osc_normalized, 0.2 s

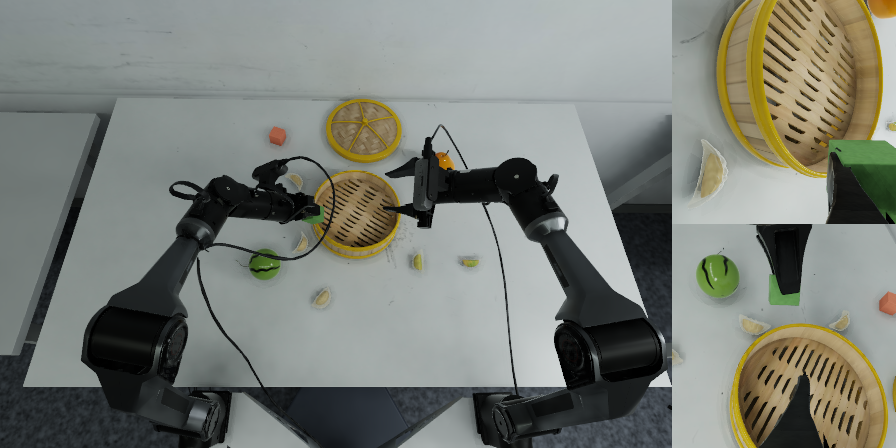R 394 -66 232, 23 78 -58, 96 -9 26, 63. L 391 96 150, 25 -66 -71, -11 -74 66, 27. Camera 52 51 840, 41 -1 -91, 1 -100 2

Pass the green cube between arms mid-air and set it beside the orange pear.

[0.000, 0.000, 0.000, 0.000, 0.000, 0.000, -0.23, 0.039, -0.154, 0.088, -0.187, -0.050, -0.047, 1.00]
